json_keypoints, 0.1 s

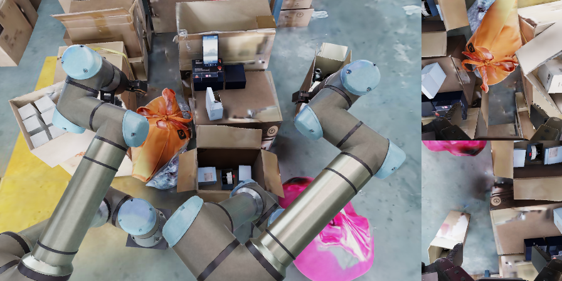R 374 -309 731, 47 -2 -88, 2 100 -2, 88. L 374 307 732, 49 0 -87, 0 100 -1, 88. Camera -178 -3 1403, 49 2 -87, 7 -100 1
{"right": {"points": [317.0, -306.7, 836.7, 373.0, -363.2, 732.0, 374.9, -255.6, 730.3]}, "left": {"points": [315.0, 307.7, 836.5, 374.0, 361.2, 731.8, 374.3, 253.6, 732.4]}}

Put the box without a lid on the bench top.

{"right": {"points": [318.5, -281.1, 798.8, 368.1, -336.9, 690.6, 367.8, -229.3, 688.5]}}
